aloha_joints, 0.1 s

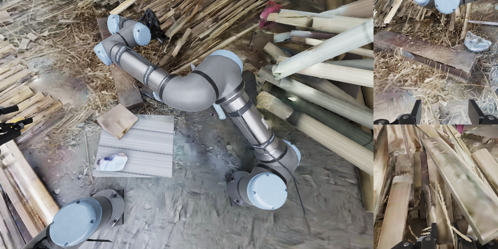R joints -49 -153 -38 -95 34 119, 847 -33 123, 43 -72 -54, -90 -42 -14, 23. L joints 127 -109 133 -131 -141 78, 334 466 285, 62 -51 -60, -70 -70 -14, 60. Camera 75 -1 765, 33 -11 -94, -13 -99 7
[2.219, -1.910, 2.327, -2.291, -2.459, 1.355, 0.69, -0.853, -2.663, -0.668, -1.666, 0.598, 2.074, 0.26]

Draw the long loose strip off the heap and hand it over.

[2.219, -1.910, 2.327, -2.291, -2.459, 1.355, 0.69, -0.847, -2.646, -0.683, -1.631, 0.642, 2.044, 0.00]
